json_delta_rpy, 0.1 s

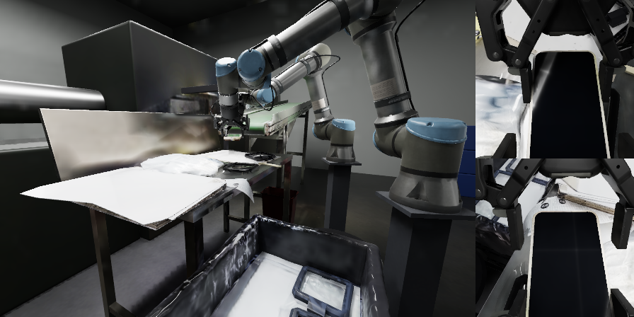R 578 -59 163, 0 61 -79, 100 0 0, 72. L 579 -11 172, 0 -60 -80, -100 0 0, 88. Camera 452 901 238, 11 -98 -18, -99 -11 0

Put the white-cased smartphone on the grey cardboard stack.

{"right": {"grip": 0.37}, "left": {"position": {"x": -0.1, "y": -1.1, "z": -1.4}, "rotation": {"roll": -0.3, "pitch": 0.0, "yaw": 0.0}, "grip": 0.54}}
